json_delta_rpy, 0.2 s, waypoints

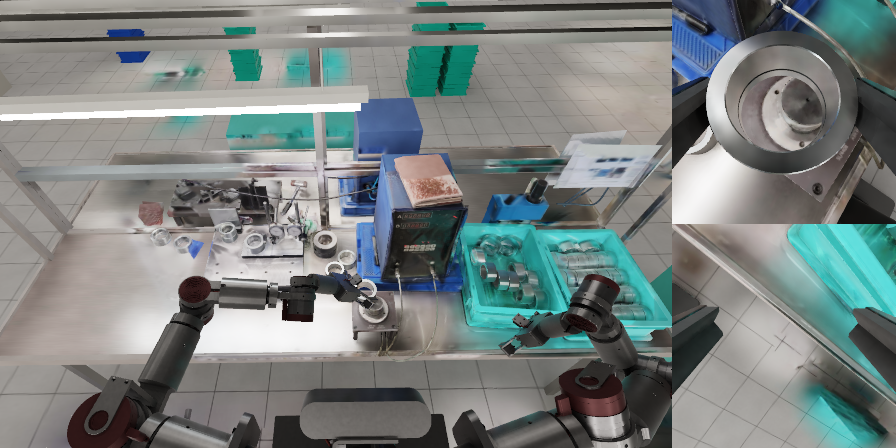R 323 -480 210, 32 -2 -95, 59 -77 22, 82. L 489 -61 198, 37 -53 -77, -82 -57 0, 76. Camera -127 30 1236, 66 1 -75, -1 -100 -2

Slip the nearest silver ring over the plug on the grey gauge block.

{"right": {"position": {"x": 0.1, "y": 0.2, "z": 0.0}, "rotation": {"roll": 0.1, "pitch": -0.1, "yaw": 0.0}}, "left": {"position": {"x": -4.9, "y": -17.8, "z": 12.6}, "rotation": {"roll": -0.5, "pitch": -0.2, "yaw": -2.6}, "grip": 0.42}}
